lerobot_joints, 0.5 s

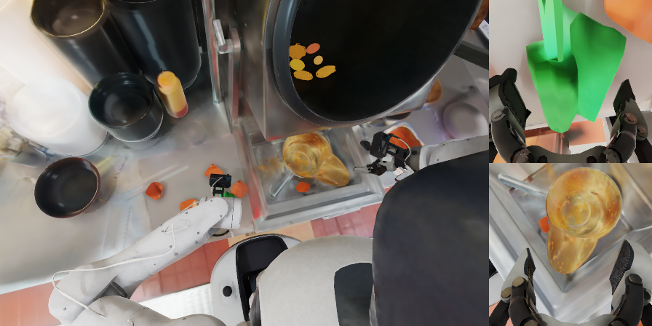R joints -116 56 59 -120 -9 -14 -41, 328 -304 131, 40 59 -70, 82 -57 0, 91. L joints 44 -39 -15 -124 33 53 -75, 257 165 9, 9 -2 -100, -28 -96 -1, 100. Camera 180 163 870, 26 -12 -96, -22 -97 6
{"right_j1.pos": -115.8, "right_j2.pos": 56.4, "right_j3.pos": 59.1, "right_j4.pos": -120.1, "right_j5.pos": -9.1, "right_j6.pos": -13.7, "right_j7.pos": -40.6, "right_grip.pos": 75, "left_j1.pos": 43.6, "left_j2.pos": -39.3, "left_j3.pos": -15.2, "left_j4.pos": -124.1, "left_j5.pos": 33.1, "left_j6.pos": 52.7, "left_j7.pos": -74.6, "left_grip.pos": 83}

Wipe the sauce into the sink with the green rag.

{"right_j1.pos": -115.8, "right_j2.pos": 56.4, "right_j3.pos": 59.1, "right_j4.pos": -120.1, "right_j5.pos": -9.1, "right_j6.pos": -13.7, "right_j7.pos": -40.6, "right_grip.pos": 76, "left_j1.pos": 43.4, "left_j2.pos": -39.3, "left_j3.pos": -15.3, "left_j4.pos": -124.4, "left_j5.pos": 32.8, "left_j6.pos": 52.7, "left_j7.pos": -75.0, "left_grip.pos": 65}
